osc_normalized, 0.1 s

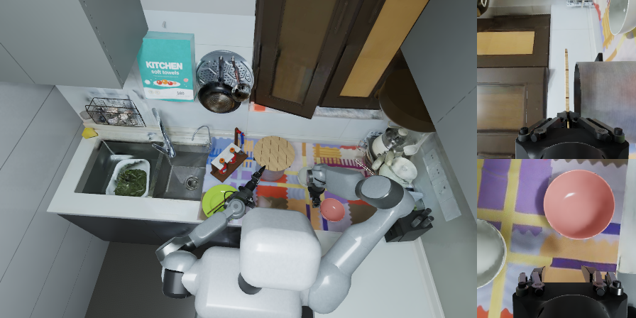R 454 -331 93, 2 -14 -99, -99 -14 0, 60. L 592 -62 186, 87 -49 0, 0 0 -100, 5. Camera -89 42 1349, 52 3 -85, 9 -100 2

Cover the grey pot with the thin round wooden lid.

[0.000, 0.000, 0.000, 0.000, 0.000, 0.000, -0.34, 0.004, 0.000, -0.017, 0.000, 0.000, 0.000, 1.00]
